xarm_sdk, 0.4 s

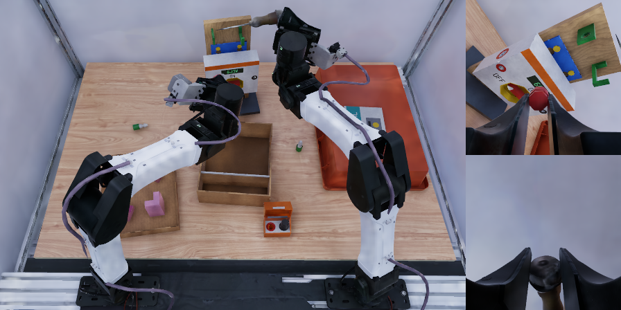R 589 -112 349, 96 -28 3, 5 6 -100, 31. L 466 67 256, 94 32 -14, 28 -47 84, 18. Camera -164 10 947, 51 2 -86, 1 -100 -1
right.set_servo_cartesian([589.4, -111.6, 348.8, -88.2, 4.3, -105.9])
right.set_gripper_position(303)
left.set_servo_cartesian([466.1, 66.9, 255.7, 99.4, -32.0, 103.6])
left.set_gripper_position(178)

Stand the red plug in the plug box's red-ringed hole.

right.set_servo_cartesian([596.1, -109.8, 318.1, -90.4, 2.1, -106.7])
right.set_gripper_position(251)
left.set_servo_cartesian([466.2, 66.8, 255.8, 99.4, -32.0, 103.5])
left.set_gripper_position(0)
